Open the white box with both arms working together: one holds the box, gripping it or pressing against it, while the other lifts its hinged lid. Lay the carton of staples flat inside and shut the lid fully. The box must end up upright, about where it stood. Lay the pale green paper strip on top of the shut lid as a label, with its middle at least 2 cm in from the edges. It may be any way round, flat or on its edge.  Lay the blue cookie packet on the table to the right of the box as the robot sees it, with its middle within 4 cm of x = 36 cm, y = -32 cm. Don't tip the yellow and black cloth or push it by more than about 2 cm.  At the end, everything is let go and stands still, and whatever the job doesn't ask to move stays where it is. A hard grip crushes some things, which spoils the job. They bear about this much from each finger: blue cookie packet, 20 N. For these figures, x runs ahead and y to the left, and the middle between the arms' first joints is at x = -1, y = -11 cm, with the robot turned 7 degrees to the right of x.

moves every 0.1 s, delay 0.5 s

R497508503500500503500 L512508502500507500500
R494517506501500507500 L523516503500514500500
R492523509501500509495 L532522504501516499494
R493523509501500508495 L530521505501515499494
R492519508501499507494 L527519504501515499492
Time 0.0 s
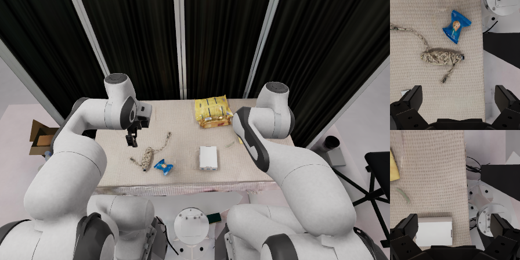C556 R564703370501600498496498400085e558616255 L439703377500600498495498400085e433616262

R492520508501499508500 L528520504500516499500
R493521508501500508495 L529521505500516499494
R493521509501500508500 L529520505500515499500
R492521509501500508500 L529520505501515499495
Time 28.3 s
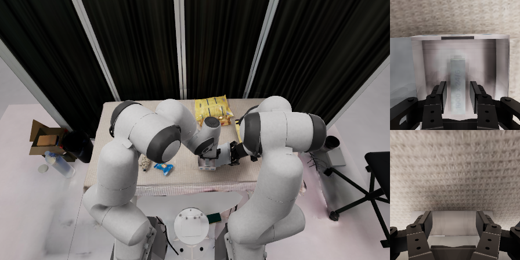C556 R542769388433574501497499400052e558621332 L521771390500600500400500505029e465624334

R499472501500501500500 L468500493500484499506
R495462501 L469499494500484499511
R491465499 L468499494500484500507
R481476499 L468500493500485500511
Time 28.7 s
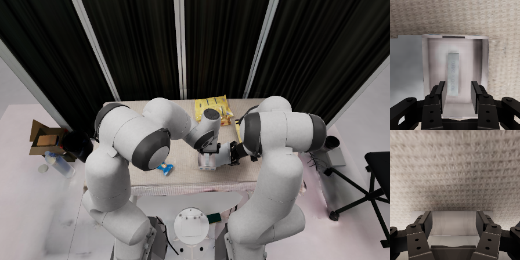C556 R542769388433574501497499400052e559621331 L517759389500600500400500497033e459618326

R474482501 L469500493500485500506
R469488502 L469500494501484499510
R467491502 L468500493501484499506
R469503503 L468499494500484499511
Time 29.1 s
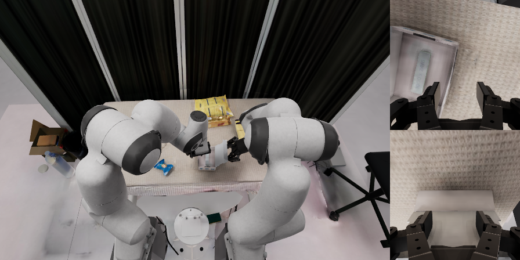C556 R541758389433574503496500400052e560616322 L504759386500600500404500473046e453615321

R470513502 L468499494500484500507
R476523502 L469499495500484500511
R480524504 L468500493500485500506
R490514504 L481500496501492500500
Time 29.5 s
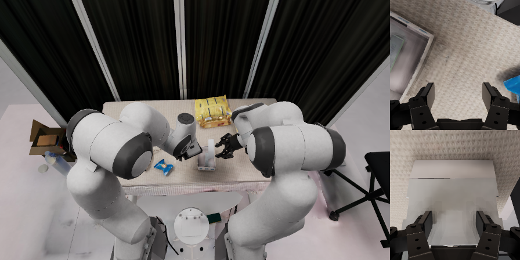C556 R529750389433574502497499400052e559613315 L490759383500600500413500451059e448612317

R495513503 L484501497501493500506
R498513502 L485502497500491500506
R497517501 L479503496500491500500
R498511502 L487501499501495500500
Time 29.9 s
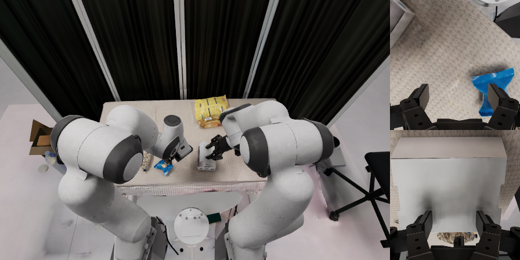C556 R518756389433574501497499400052e554614318 L477759380500600499427499432072e443610312

R499503503 L493503498
R500501502 L494505499
R500503500 L491507499
R500503500 L492506500
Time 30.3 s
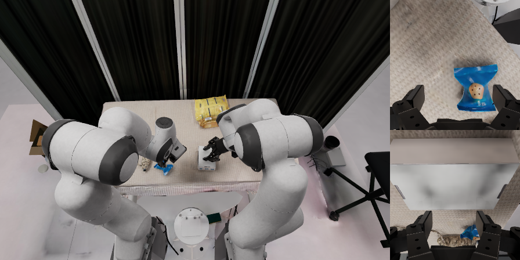C556 R516761389433574502496499400052e552617323 L469759378500600499437499423080e441610310

R500504500 L493505500
R500503501 L494504500
R500503501 L493505500
R500503501 L494504500
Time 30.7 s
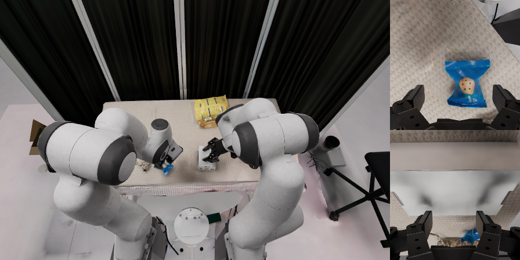C556 R515763389433574502496499400052e551618325 L466761377499600500439500421080e440610310

R500502501 L497503500
R500502501
R500501501
hold
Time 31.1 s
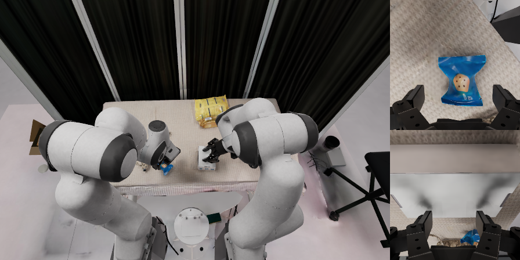C556 R515764389433574502496499400052e551618326 L463763376500600500439500421080e440610311

hold
hold
hold
hold
